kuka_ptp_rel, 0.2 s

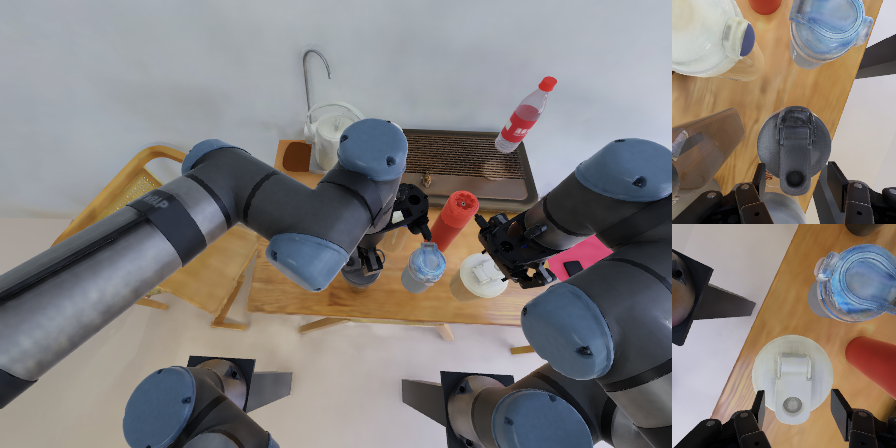R joints -62 -55 -133 -81 90 -88, 279 -299 189, 0 0 -100, 90 44 0, 61. L joints -121 -81 -116 -73 90 41, 286 -23 205, 0 0 -100, -95 -31 0, 58. Camera 71 -2 752, 45 6 -89, 6 -100 -3

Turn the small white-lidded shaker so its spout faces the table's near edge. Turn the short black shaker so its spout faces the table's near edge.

R: PTP_REL {A1 0.16, A2 0.00, A3 0.01, A4 0.01, A5 0.00, A6 0.09}
R: GRIP(61.2)
L: PTP_REL {A1 0.06, A2 0.05, A3 0.08, A4 -0.10, A5 0.01, A6 -0.33}
L: GRIP(57.6)
